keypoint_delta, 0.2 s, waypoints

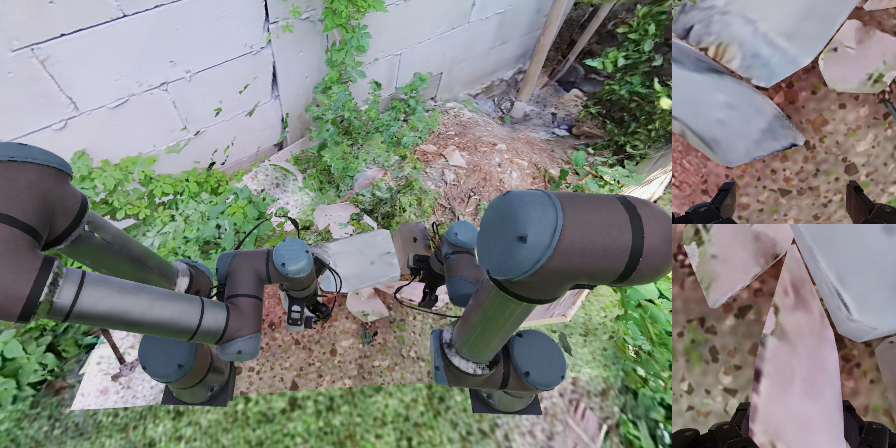R 239 1062 434, -16 98 -9, 15 11 98, 73. L -95 961 353, 1 100 1, 80 0 -61, 88. Camera 1123, -2 84 54, 100 2 0

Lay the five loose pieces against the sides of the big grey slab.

R498511506504503526496498475 L500500500
